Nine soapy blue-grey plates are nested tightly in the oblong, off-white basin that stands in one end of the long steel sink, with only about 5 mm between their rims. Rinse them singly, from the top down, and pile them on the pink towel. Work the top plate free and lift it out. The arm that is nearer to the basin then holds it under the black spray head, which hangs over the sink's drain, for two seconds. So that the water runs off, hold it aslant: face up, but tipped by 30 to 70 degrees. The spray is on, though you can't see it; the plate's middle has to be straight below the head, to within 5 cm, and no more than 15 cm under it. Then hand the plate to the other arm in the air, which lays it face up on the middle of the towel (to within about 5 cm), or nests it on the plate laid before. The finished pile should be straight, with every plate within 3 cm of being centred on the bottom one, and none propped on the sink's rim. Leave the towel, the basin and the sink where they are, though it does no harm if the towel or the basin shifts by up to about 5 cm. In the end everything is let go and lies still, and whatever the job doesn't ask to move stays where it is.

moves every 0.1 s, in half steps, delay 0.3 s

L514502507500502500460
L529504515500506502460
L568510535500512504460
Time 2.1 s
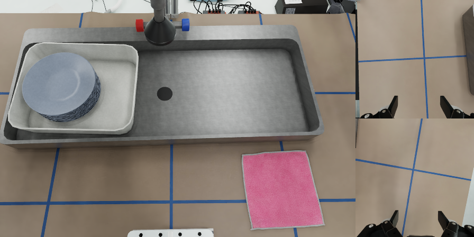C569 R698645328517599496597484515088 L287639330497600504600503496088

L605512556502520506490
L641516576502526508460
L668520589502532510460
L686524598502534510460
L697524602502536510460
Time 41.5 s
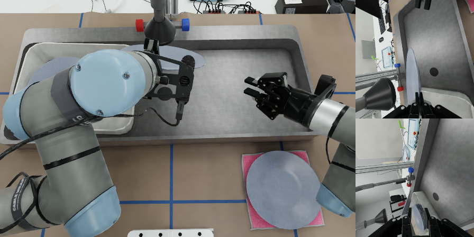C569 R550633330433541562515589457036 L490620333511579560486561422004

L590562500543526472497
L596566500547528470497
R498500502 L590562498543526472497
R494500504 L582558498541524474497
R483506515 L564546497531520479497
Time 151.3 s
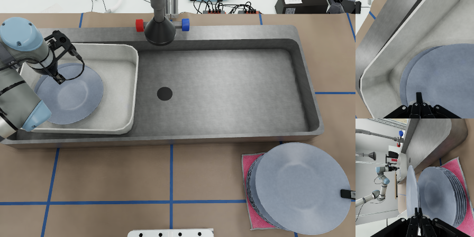C569 R613658260409538518537593493004 L396680359472593523569537438000

L683478370545474558500
L663480383538478552500
L642482400534480545500
L599488428523488531500
L562492453515492519500
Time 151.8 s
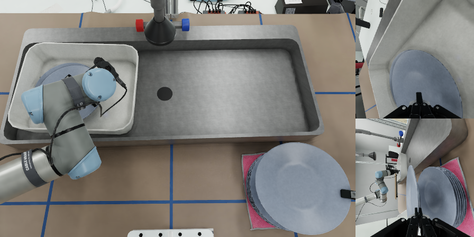C569 R613658260409537518537593493004 L421677341443574535562567459000

L535496472509496512500
L517498485504498506500
L508500492
L504500494
L502500496
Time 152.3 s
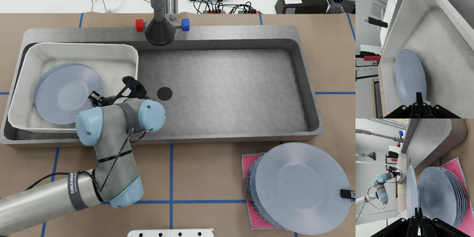C569 R613658260409537518537593493004 L433676333432562538554578469000

L502500496
L502500496
L502500496
hold
hold
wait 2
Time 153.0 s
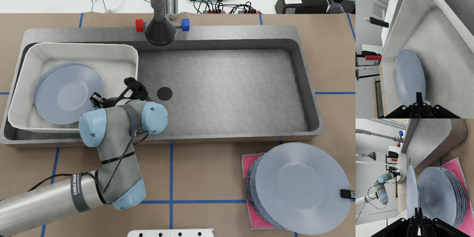C569 R613658260409537518537593493004 L433676332431562539554579470000

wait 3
R500506500 L498508502500500500524
R500514502 L496516502500500500524
R500536502 L492530504500500500524
R500554500 L488544505500500500524
R500568500 L480546509500500500512
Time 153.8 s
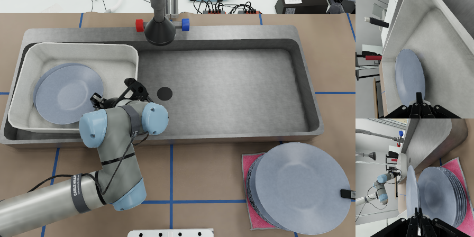C569 R613658260409537518537593493004 L434676332431562539554579470000

R500578498 L474546511
R500572498 L469542515
R500564498 L463538518
R498548496 L465530518
R498536496 L469522517
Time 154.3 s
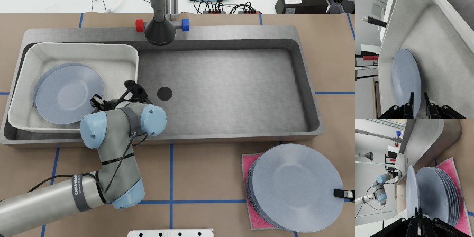C569 R614666261409537519537593493004 L432682333432562539554579470024

R498522496 L476516511
R500514496 L482510509
R500508496 L488506505
R500506496 L490504502
R500504496 L492502502
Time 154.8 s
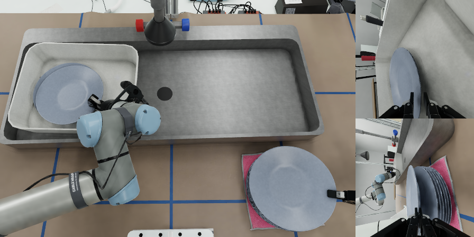C569 R613672261409537519537593493004 L428685335432562539554579470024

R498502498 L494502502
R498502498 L494502502
L494502502
L494502502
L494502502
L494502502
L496502500
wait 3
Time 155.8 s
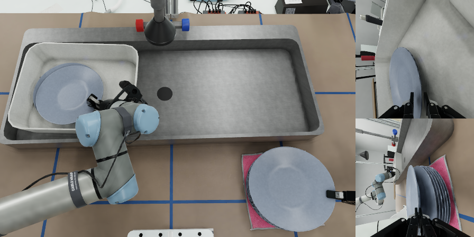C569 R613673261409537519537593493004 L427686336432562539554579470024

hold
R500500498500500498528 L500498500500500500476
R500502500498500496528 L500498500500500500476
R500504500495500484528 L500498500500500500476
R502506498495500474528
R504510500490500456522 L500498500500500500488
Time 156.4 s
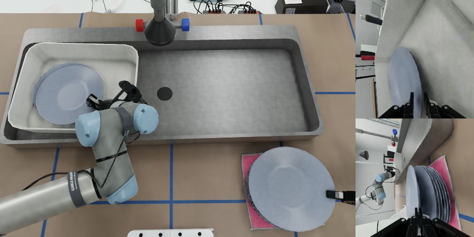C569 R613673261409538519537593493004 L427686336432562539554579470024

R504512502487500440507 L502498500500500502489
R506516502485500431500 L502484500504502510489
R508516502485500423500 L502468498509502516490
R518514499485502429500 L508430498517508527490
R524512497487500434500 L516398495524514537490
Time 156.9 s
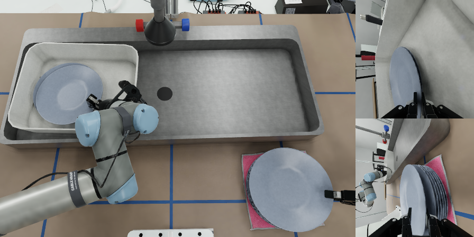C569 R612675260418556516555583489032 L427686336431561539553579470011

R542502494490502450500 L536364490524528535492
R554496492492500464500 L555342486521542531494
R566472495497502482500 L587336476511558518500
R574450499500502498500 L613336471502568506500
R563418527503504514500 L629346464492576496500
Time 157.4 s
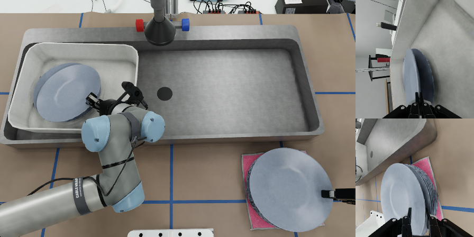C569 R615677260441580511579560484032 L428672335426546549538589475004

R548390552507508526500 L642350462486580491497
R506384588507514534500 L649360470479582487497
R465382614508522538500 L651368477473582485497
R412396632508528536500 L650380491465580487497
R374410642505534534500 L650390501459580488497
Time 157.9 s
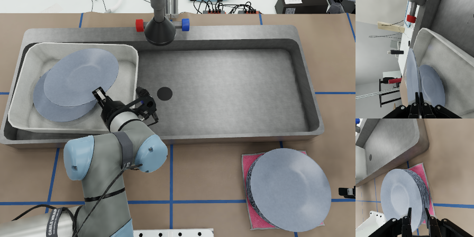C569 R624666263439578513576563482032 L447649331449547572525588460004

R346420647505538532500 L649398510456578490497
R330428648503542530500 L649400518454578490497
R322432648503544530500 L645404520456574490497
R318436648503544530500 L641408520458572492497
R314438644501544530500 L617424515466560491497
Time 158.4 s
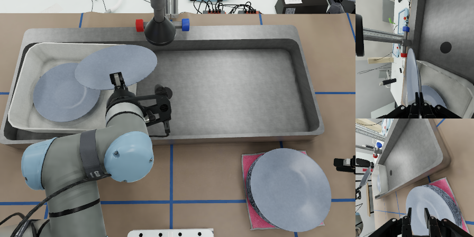C569 R607652284429565526560576474032 L468633330482565574510576435004

R314438644501542530500 L595438512474548493497
R312438644501542530500 L562458507482532495497
R312438644501542530500 L540474506490518496497
R322442636501540528500 L522484503496510498497
R329444630501540526500 L512490503
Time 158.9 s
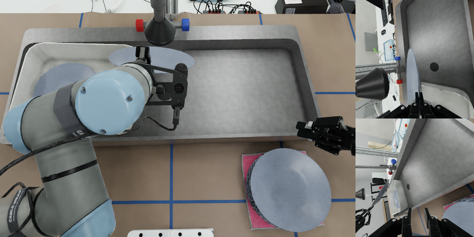C569 R580643306428554544540584463032 L486622332507579561489562422004

R362454604501532522500 L508494502
R391466583501526518500 L506496502
R428478553501516512500 L506496502
R457490532500510506500 L504496502
R477496515500506502500 L504496502
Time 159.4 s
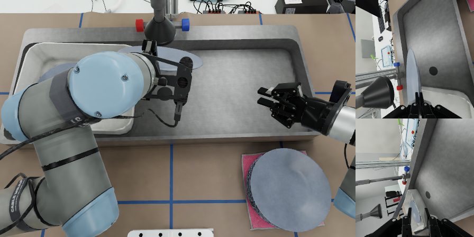C569 R555634326431543558520588458032 L488621332510580559486560421004

R488500507 L504496502
R496502502 L504496502
L504496502
L504496502
L504498502
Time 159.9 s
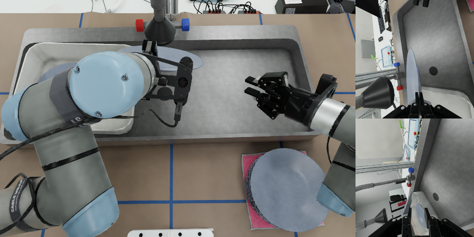C569 R550633330433541562516589458032 L488621332510580559486560421004

hold
hold
hold
hold
hold
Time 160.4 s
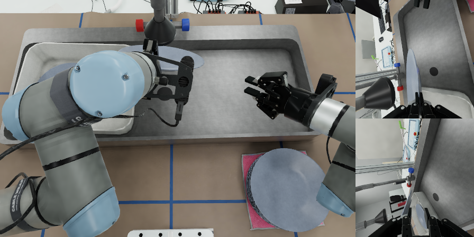C569 R550633330433542562516589457032 L489620333510580559487560421004

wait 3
R500500500500500500508 L506504500502502498497
R500500500500500500508 L512508499504504496497
R500500500500500500508 L528520499512508491497
R500500500500500500508 L542532498519512487497
L562546499529518483497
L578556499537524476497
L590564498541528474497
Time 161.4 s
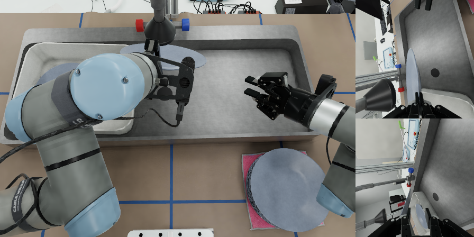C569 R550633330433542562516589457040 L491621333513578562486563424004

L596568498545530470497
R496502502 L590564496543528472497
R494502504 L582560496539524474497
R483508517 L564548495531518479497
R471512527 L548538496523514485497
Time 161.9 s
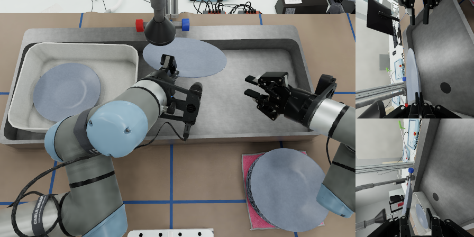C569 R550633330433542562516589457040 L504629334532561573486579440004

R462518540 L530526495516510489497
R454520550 L518518495510506494497
R458518548 L510510496504504496497
R466514544 L506506498
R477508531 L504504498
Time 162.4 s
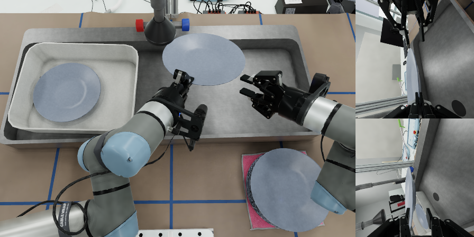C569 R546635332433542561516589457040 L512635333543547577490588453004

R487504523 L502502498
R495502514 L502502498
R498500510
R502498508
R502498508
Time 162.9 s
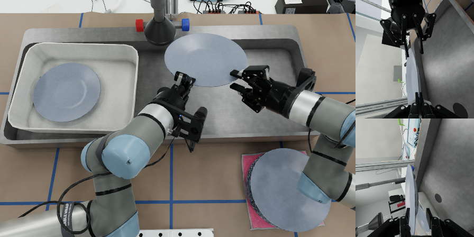C569 R541637337433542561516589457040 L512636333544546577490588453004

R504498508
R504498508
R504498508
R504496506
R504496506
R502496506
R502496504
R502498504
R502498504
R502498504
R502498504
R502498504
R502498504
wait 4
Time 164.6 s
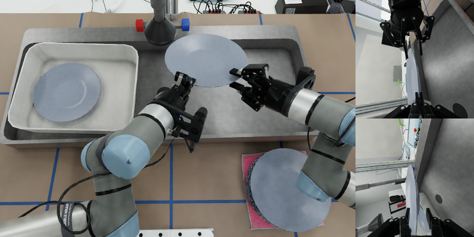C569 R541637338433542562516589457040 L513636333544546577490588453004

hold
R500500498500500500460
R500500498500500502460
R500500498500500500460
R500500498
R500502500500500500468
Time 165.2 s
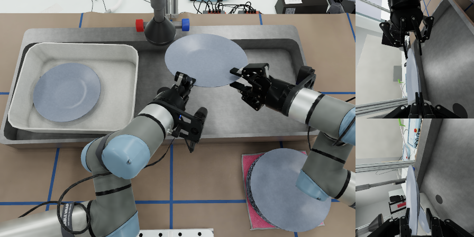C569 R541637338433542562516589457040 L513636333544546577490588453004

R500502500500500500483
hold
hold
L500500498500500500519
L500498498500500500519
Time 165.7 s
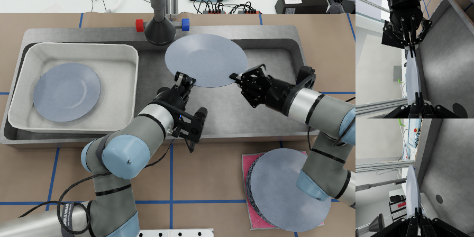C569 R541636338433541562516589457004 L513636333544546577490588453004

L491492484500500500519
L485484473500500500519
R509500488500496500496 L454482458498492502509
R519504477502494500496 L428484449496484504500
R550508446504484500496 L386502461492468508500
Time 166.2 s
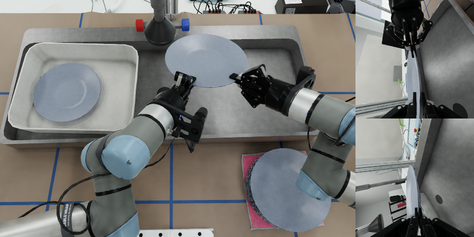C569 R541637338433542562516589457004 L512635332544546577490588453023

R575512419508476500496 L353520474489454513500
R603518387510468498496 L324542494485438515500
R624524364512462497496 L302556509481428517500
R637528346512458497496 L291566517479422519500
R647530337514454497496 L285570521479418519500
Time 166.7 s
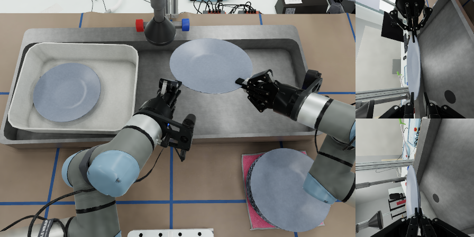C569 R548638332430541558519590460004 L498635327531550581494586449023

R651530333514454497496 L293568525481416515500
R655532333514454497496 L305566524482414511500
R657532333514454497496 L329564521484414505500
R657532333514454495496 L349562521486412501500
R657532333514454495496 L367560520488412499500
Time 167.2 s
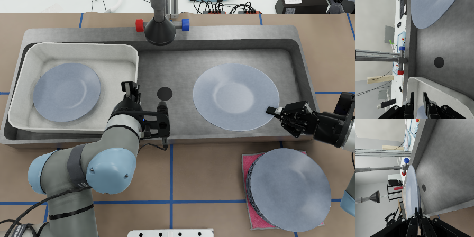C569 R570643309419538544528592472004 L467646330492560579510580440023

R655534333514454495496 L377560519488410497500
R647536335512460497496 L383560517490410494500
R641540338510466498496 L387558517490410492500
R624540350506476500496 L395566515490416494500
R610542361504484500496 L405574514492422494500
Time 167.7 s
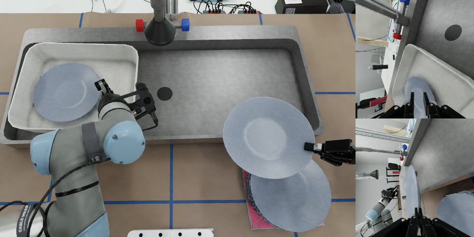C569 R594648285411538527535593486004 L446655334459566563537575445023

R585534390502490500496 L426594509494440496500
R566528415 L444612506496454496500
R544518444 L464612504496472498500
R526510465 L480608503498484498500
R513506481 L488582503498492498500
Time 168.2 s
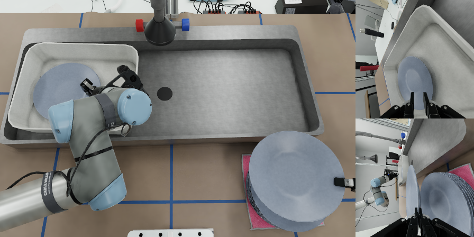C569 R610654265409537519537593492004 L432667336441570540558572461023

R506502490 L494560500
R502500494 L498538498
R502500496 L498522498
R502500496 L498514498
R500500496 L498508498
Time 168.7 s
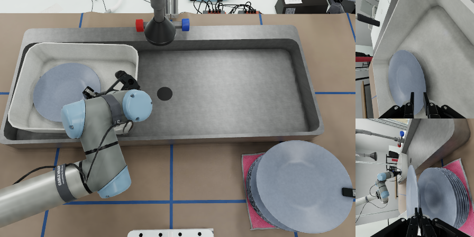C569 R613655261409537518537593493004 L430680336439571535561571465023

R500500496 L498506498
R500500496 L498502498
R500500496
R500500496
hold
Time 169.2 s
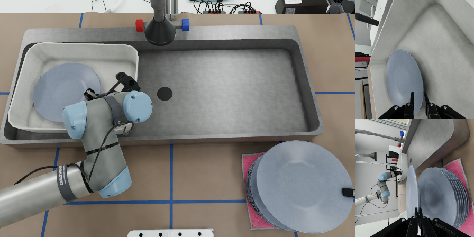C569 R613655261409537518537593493004 L430682336439571535562570465023

hold
hold
hold
hold
hold
hold
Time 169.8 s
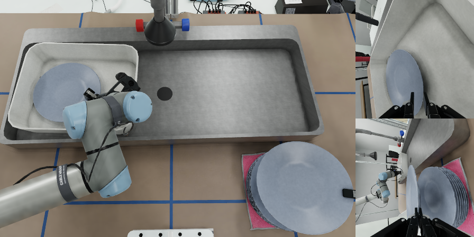C569 R613656260409537518537593493004 L429682336439571535561570465023

R500506500 L498508500502500502512
R500514500 L494516502502500502512
R500534500 L486530507502500506512
R498554500 L480544511504500506512
R496568500 L477542513504500506500
R496578500 L473536515
R498572500 L471528517
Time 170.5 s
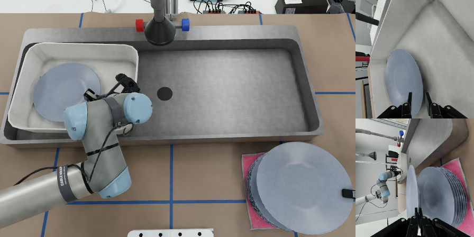C569 R614658260409538518537593493004 L429684336438570535561571465035

R498564500 L469520519
R498548500 L471512517
R498534500 L473506517
R496522500 L481504513
R496512500 L486502511
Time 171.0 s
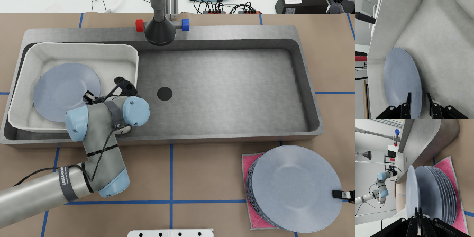C569 R614668260409538518537593493004 L425689338437568536559573466035

R496506500 L492502508
R498504500 L494500506
L496500504
L496500504
L498500504
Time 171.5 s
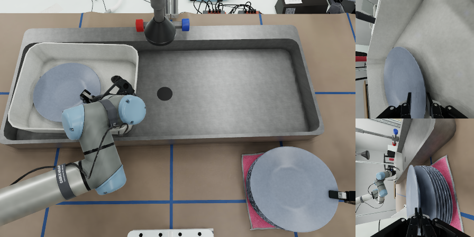C569 R614671260409537518537593493004 L422689340437568536559573466035

L498500504
L498500504
L498498504
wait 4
R500500500500502498528 L500500502500498500466
R500500500498502496528 L500500500500500500466
R500504500497502484528 L500500500500500500466
R502506500495500474528
R502510500490500456522 L502500500500500500478
R502512502487500440506 L502500500500500500488
